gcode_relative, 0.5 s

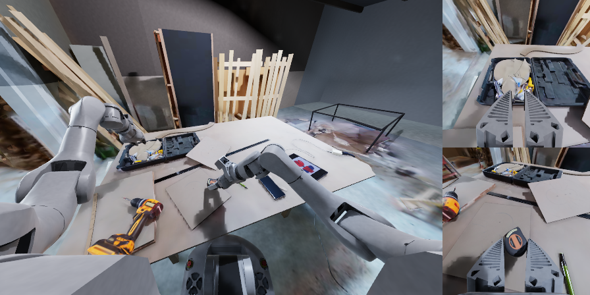R 357 71 64, 40 50 -77, 78 -63 0, 63. L 568 547 205, 62 25 -75, 39 -92 0, 33. Base. Camera -114 28 612, 84 0 -55, 0 -100 -1

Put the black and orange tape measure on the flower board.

T1 G91 G1 X-26.0 Y52.4 Z-0.7 A-0.5 B0.1 C1.4 S56.5
T2 G91 G1 X0.0 Y0.0 Z0.0 A0.0 B0.0 C0.0 S33.7
